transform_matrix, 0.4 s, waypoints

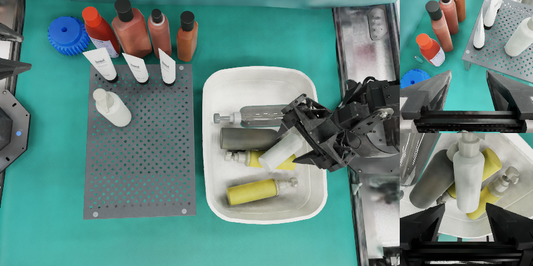R -48 -232 120, -21 30 -93, -80 -60 -1, 57. L 80 261 278, 26 -68 -68, -93 -36 0, 46. Camera -127 -8 691, 18 -5 -98, 0 -100 5
right matrix: 0.564 -0.799 -0.208 -0.048 -0.741 -0.601 0.298 -0.232 -0.363 -0.014 -0.932 0.120; gripper: 0.057
left matrix: 0.245 -0.933 0.263 0.080 -0.635 -0.359 -0.684 0.261 0.733 0.001 -0.681 0.278; gripper: 0.046

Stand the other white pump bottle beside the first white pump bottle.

right matrix: 0.560 -0.802 -0.208 -0.049 -0.747 -0.597 0.292 -0.234 -0.359 -0.008 -0.933 0.094
left matrix: 0.245 -0.933 0.263 0.080 -0.635 -0.359 -0.684 0.261 0.733 0.000 -0.680 0.278; gripper: 0.047
